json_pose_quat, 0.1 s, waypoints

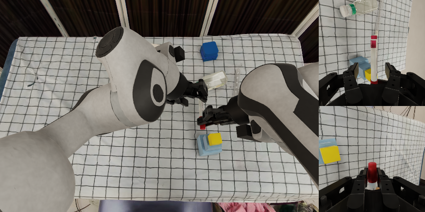R 461 -153 242, 0 58 -82, 0 82 58, 17. L 521 -120 261, 1 -57 -82, 0 -82 57, 51. Camera 280 -27 831, 36 1 -93, 1 -100 -1
{"right": {"position": [0.461, -0.153, 0.242], "rotation": [0.000, 0.000, 0.953, 0.303], "gripper": 0.017}, "left": {"position": [0.521, -0.120, 0.261], "rotation": [0.299, 0.954, 0.001, 0.003], "gripper": 0.051}}

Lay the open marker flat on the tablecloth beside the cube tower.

{"right": {"position": [0.463, -0.153, 0.241], "rotation": [-0.002, -0.001, 0.953, 0.302], "gripper": 0.000}, "left": {"position": [0.521, -0.139, 0.243], "rotation": [0.297, 0.955, 0.003, 0.002]}}
